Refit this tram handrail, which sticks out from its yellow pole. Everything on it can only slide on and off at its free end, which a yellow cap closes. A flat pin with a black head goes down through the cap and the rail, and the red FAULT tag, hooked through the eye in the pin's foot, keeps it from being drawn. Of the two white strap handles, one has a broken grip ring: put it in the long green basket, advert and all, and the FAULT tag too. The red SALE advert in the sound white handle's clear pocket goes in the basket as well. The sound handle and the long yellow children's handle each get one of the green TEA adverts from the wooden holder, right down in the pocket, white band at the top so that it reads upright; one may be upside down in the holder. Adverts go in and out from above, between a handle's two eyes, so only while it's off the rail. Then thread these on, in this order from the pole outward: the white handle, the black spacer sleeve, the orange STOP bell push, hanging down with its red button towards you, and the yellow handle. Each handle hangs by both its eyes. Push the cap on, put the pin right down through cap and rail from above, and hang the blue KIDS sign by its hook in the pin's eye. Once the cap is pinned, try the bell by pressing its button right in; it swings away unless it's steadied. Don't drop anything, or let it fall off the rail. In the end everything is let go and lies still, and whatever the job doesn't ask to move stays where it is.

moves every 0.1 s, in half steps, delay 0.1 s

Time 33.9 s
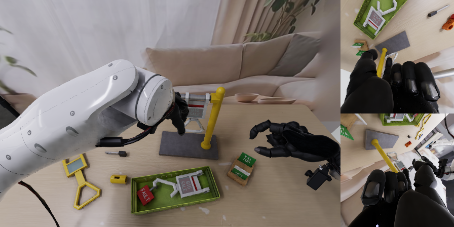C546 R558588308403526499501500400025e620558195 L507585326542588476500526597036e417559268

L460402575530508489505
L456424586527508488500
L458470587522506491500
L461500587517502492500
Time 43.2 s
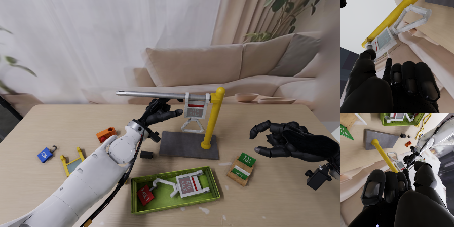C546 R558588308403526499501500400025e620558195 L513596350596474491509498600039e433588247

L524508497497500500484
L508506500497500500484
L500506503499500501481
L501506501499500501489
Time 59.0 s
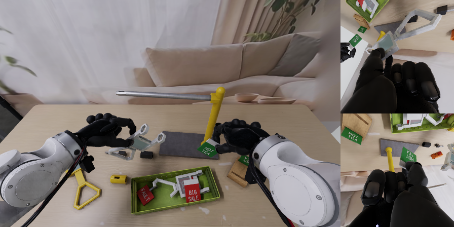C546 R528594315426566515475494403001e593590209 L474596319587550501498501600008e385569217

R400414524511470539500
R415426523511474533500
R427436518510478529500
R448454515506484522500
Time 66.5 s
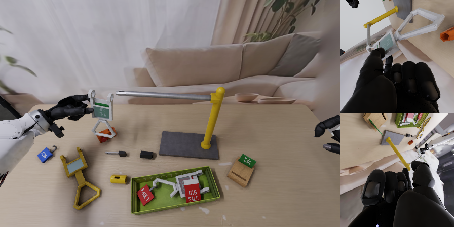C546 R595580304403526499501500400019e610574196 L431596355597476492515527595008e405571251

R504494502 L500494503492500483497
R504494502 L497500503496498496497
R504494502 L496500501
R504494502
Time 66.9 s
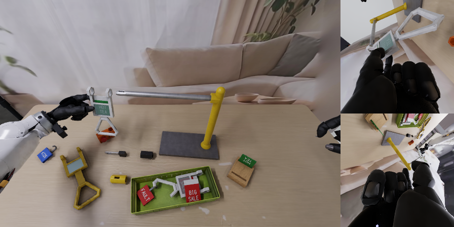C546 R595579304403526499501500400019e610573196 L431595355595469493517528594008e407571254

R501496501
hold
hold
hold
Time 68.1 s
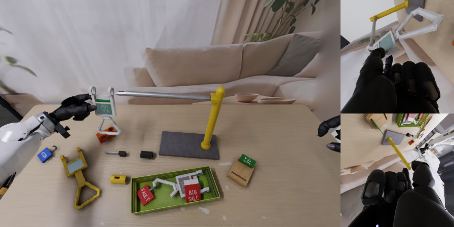C546 R595579304404526499501500400019e610573196 L435595355594467495515528595008e406574249

L541500492
L546500494
L558502493
L570502490
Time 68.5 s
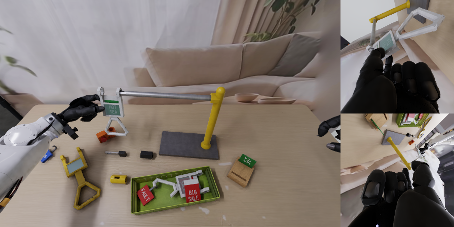C546 R595579304404526499501500400019e610573196 L444595354594467496514528595008e406578244

L564500490
L554500491
L543500493
L540502493
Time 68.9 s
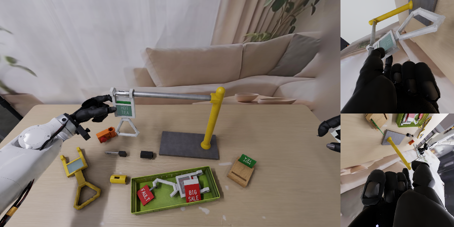C546 R595579304404526499501500400019e610573196 L454595353594467495515528595008e407580242

L526502495
L514500498
L504500499
hold
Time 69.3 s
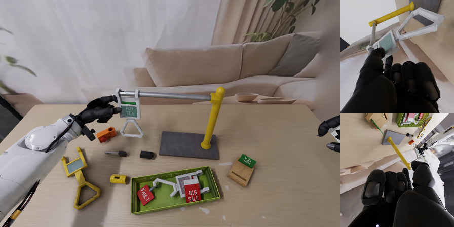C546 R595579304404526499501500400019e610573196 L457595352594467495515528595008e408582241

hold
L523500498
L541500498501500499497
L574500495509500498497
L592500494514500498497
L612498492516502496497
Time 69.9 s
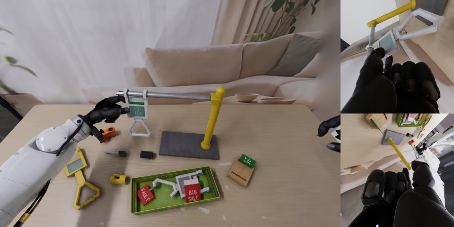C546 R595579304404526499501500400019e610573196 L469595352594467495514524596008e412584241

L619498491519504497497
L624498490519504497497
L622498494519502497497
L618498495519502497497
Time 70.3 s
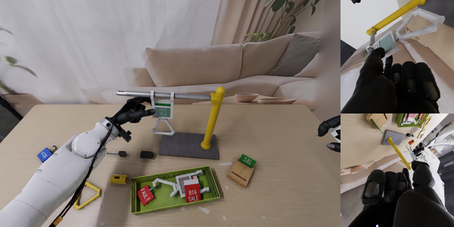C546 R595579304404526499501500400019e610573196 L492596351594467490515511598008e424587244

L612498495519502497497
L594498496514500498497
L578498496511502498497
L557498497507502499497
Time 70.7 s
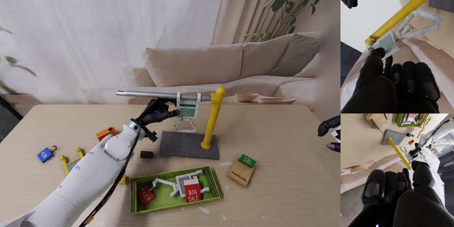C546 R595579304404526499501500400019e610573196 L511596351593467486515501599008e435588248

L543498496
L521498497
L510500499
hold
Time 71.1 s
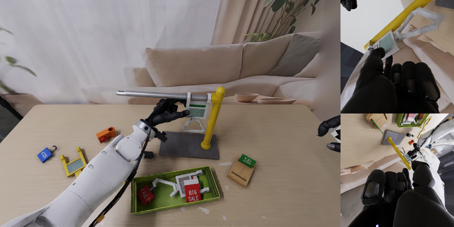C546 R595579304404526499501500400019e610573196 L517595350593467485515500599008e439587250

hold
hold
hold
L500498500501500499531
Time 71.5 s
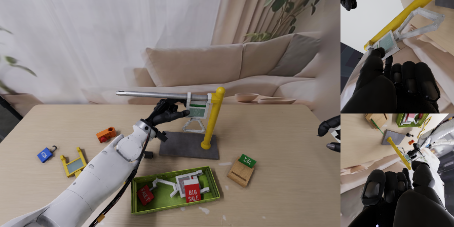C546 R595579304404526499501500400019e610573196 L517596350593467486515500599008e439587250

L499498499501500499531
L499500499500500500519
hold
L497504500
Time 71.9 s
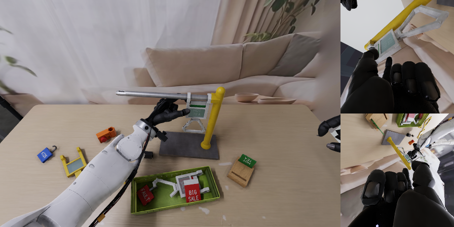C546 R595579304404526499501500400019e610573196 L517595350593467485515499599031e439587250

L496506501
L474512505
L453518508
L421536505502498514500
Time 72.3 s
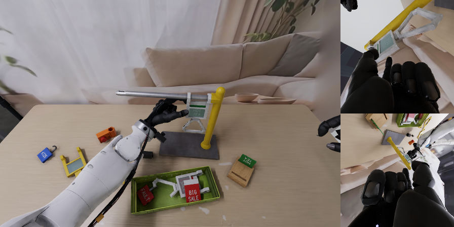C546 R595579304404526499501500400019e610573196 L513597350593467485516499599031e436587249

L404552501504498529500
L407566487506498548505
L422570474507498564505
L432568464508498568506
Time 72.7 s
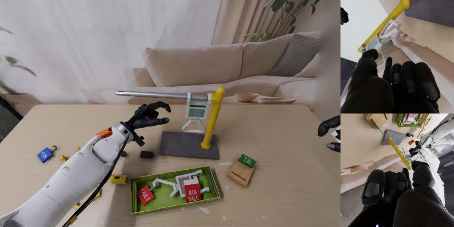C546 R595579304404526499501500400019e610573196 L495610349599499486514501599034e423586246

L434568463510498567505
L437568463508498568506
L437570463508498568500
L439566463507498567505
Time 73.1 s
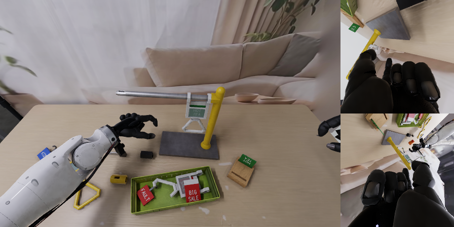C546 R595579304404526499501500400019e610573196 L481625343587548490511500599040e408583238

L439568463507498567500
L446560468507498558505
L455552471506498548500
L468538477503500536500
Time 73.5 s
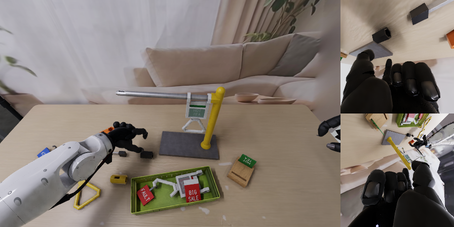C546 R595579304404526499501500400019e610573196 L469637337559580495509500600046e400579235

L480528484502500526500
L490512492501500513500
hold
hold
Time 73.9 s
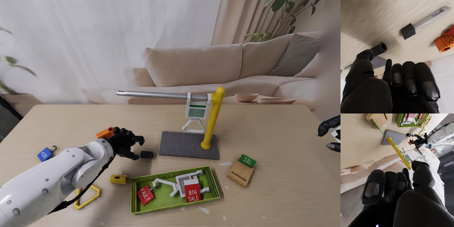C546 R595579304404526499501500400019e610573196 L467641334550586495509500600046e399578234

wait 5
L511520506
L524538511500502500500
L528546507
L525542504
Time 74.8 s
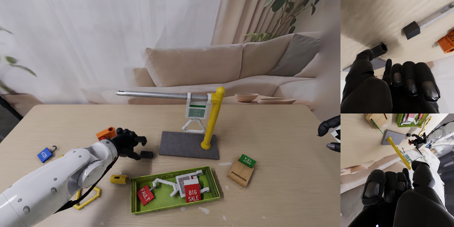C546 R595579304404526499501500400019e610573196 L470646336550586495509500600046e402580236

L521536500
L520534498
L510520499500502500480
L504508499500502500480
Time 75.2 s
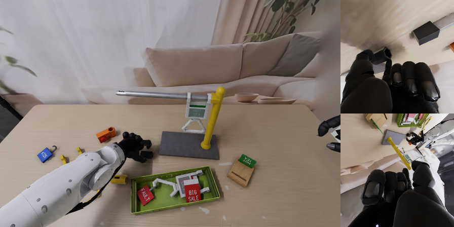C546 R595579304404526499501500400019e610573196 L473652336550586495510500600039e406583237

L500500500500502500463
L504500499500502500473
L501502499500502500473
L501502499500500500473
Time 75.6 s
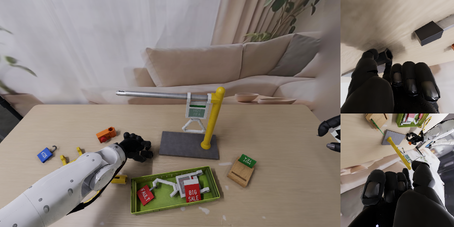C546 R595579304404526499501500400019e610573196 L473652336550586495510500599032e406582237

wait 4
L500480500
L500460500
L481424509
L461402517
L434390528
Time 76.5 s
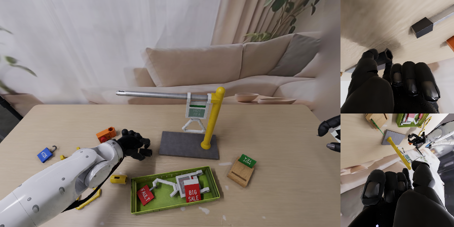C546 R595579304404526499501500400019e610573196 L470641336550586494510501599032e401579236

L419390530
L409392534
L409390534
L413388536
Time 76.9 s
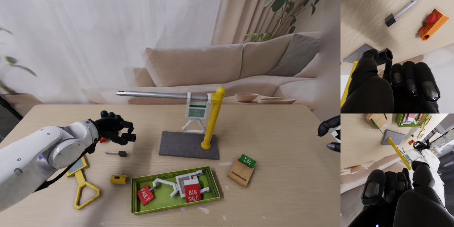C546 R595579304404526499501500400019e610573196 L454621341550586493510501599031e392569236

L416384539
L433378545503498500490
L443376550503496500490
L481386550504496499490
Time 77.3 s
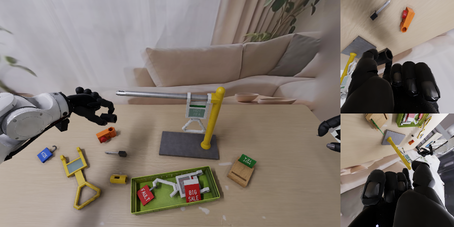C546 R595579304404526499501500400019e610573196 L441599349550586494510502599031e388562239

L506400551504494499490
L522426539
L514442530
L505468517
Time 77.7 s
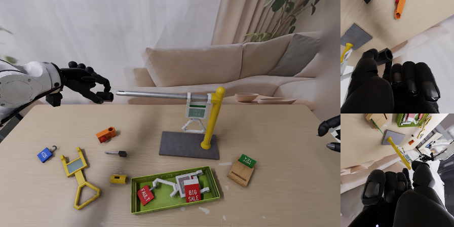C546 R595579304404526499501500400019e610573196 L443585356550586496508500600031e390559245

L501486507
L497498503
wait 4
L504500499
L511500498
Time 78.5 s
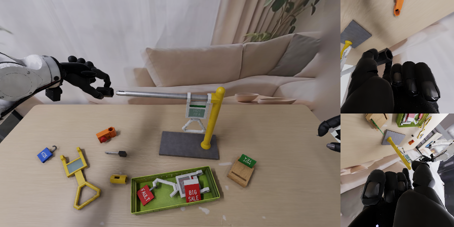C546 R595579304404526499501501400019e610573196 L443583357551586497507500600031e391559247

L523500495
L531502496
L536504495
L534504493
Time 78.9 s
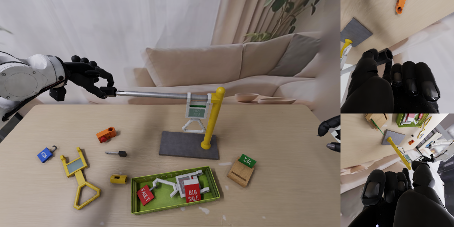C546 R595579304404526499501501400019e610573196 L448583357551586497507500600031e392559247

L520502495
L510500499
L503502500
hold
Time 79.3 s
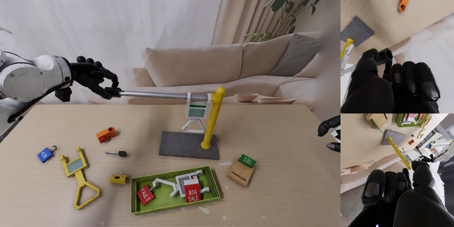C546 R595579304404526499501501400019e610573196 L450583356551586497507500600031e393560248

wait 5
L517500498
L537500496
L570498490
L588498490
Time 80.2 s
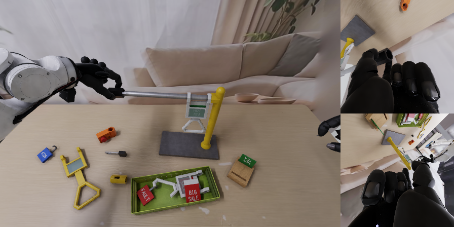C546 R595579304404526499501501400019e610573196 L456583356551586497506500600031e395561250

L608498488
L615498487
L621498484
L621498484
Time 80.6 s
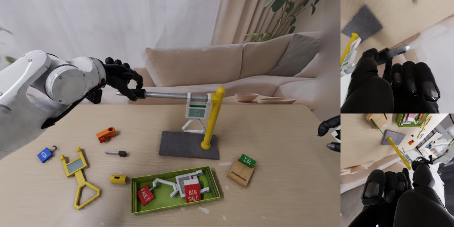C546 R595579304404526499501501400019e610573196 L478584354551586497506500600031e404564256

L617498485
L612498487
L591498490
L575500491
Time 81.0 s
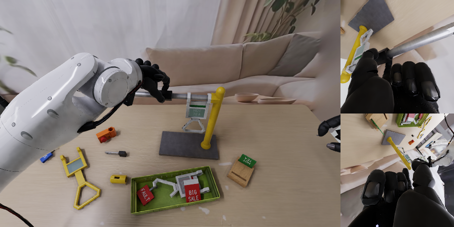C546 R595579304404526499501501400019e610573196 L499583351551586497507500600031e415566263

L553500495
L541500495
L520500498
L507500499
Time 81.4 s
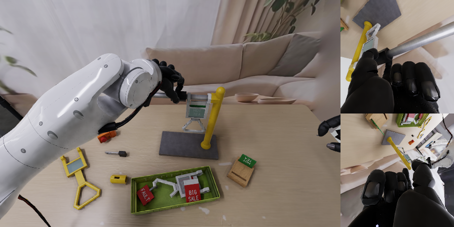C546 R595579304404526499501501400019e610573196 L507583351551586497507500600031e420566265

hold
hold
L500500500500498500518
L499500499500498500518
L499498499500500500515
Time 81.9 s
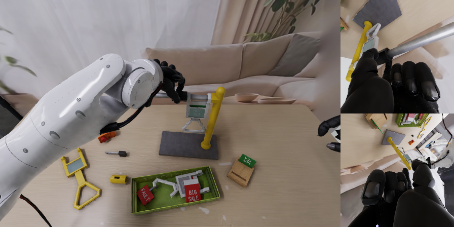C546 R595579304404526499501501400019e610573196 L507583351551586497506500600038e421566266

L499496499
L486476499
L474456502
L448440496501494499500
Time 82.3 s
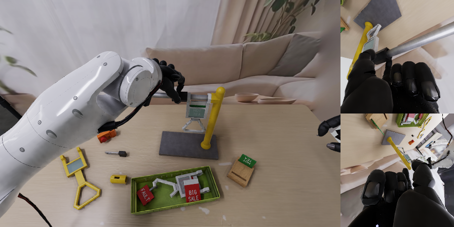C546 R595579304404526499501501400019e610573196 L505580351551586496506501600040e418565265

L428440487501488499500
L402466467503474497500
L388492451503462497500
L381518438500460497500
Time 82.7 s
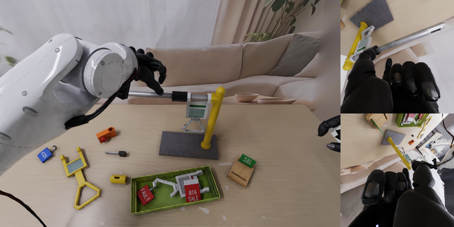C546 R595579304404526499501501400019e610573196 L486573345551586506489500599040e407563259

L380520437500460497500
L378534449501462499500
L379548462501464499500
L386572485499468499500e465526418
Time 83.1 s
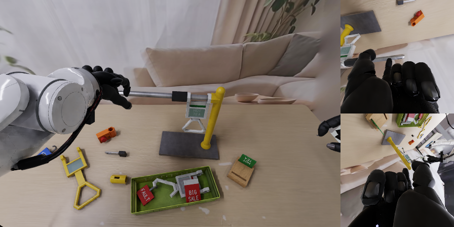C546 R595579304404526499501501400019e610573196 L462579336549584521462499593040e394565244

L394586505499472499500e484536426
L407604526497480497500
L413612539497484500500
L424616548497488500500
